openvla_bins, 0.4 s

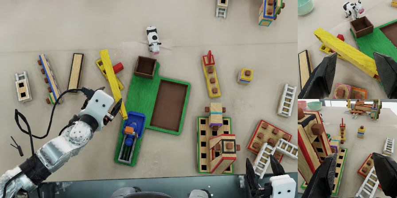R 263 148 774, -15 -84 53, 99 -14 6, 52. L -99 -9 866, 41 -62 67, 83 55 0, 51. Camera 928, 0 -31 -95

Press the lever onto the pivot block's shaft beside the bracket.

132 120 129 129 126 126 166 102 127 141 114 122 97 161
